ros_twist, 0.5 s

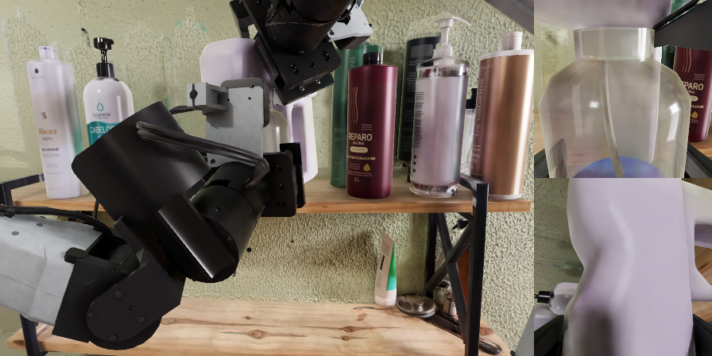R 201 -6 489, 91 26 -33, -19 -44 -88, 73. L 176 4 385, 95 -24 21, -26 -96 6, 67. Camera -229 9 438, 98 -3 -19, -3 -100 -2

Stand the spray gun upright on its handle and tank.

right_twist: {linear: {x: 0.008, y: -0.001, z: 0.008}, angular: {x: -0.02, y: 0.00, z: -0.12}}
right_gripper: {position: 0.033}
left_twist: {linear: {x: -0.011, y: -0.005, z: -0.008}, angular: {x: 0.01, y: 0.00, z: 0.12}}
left_gripper: {position: 0.091}
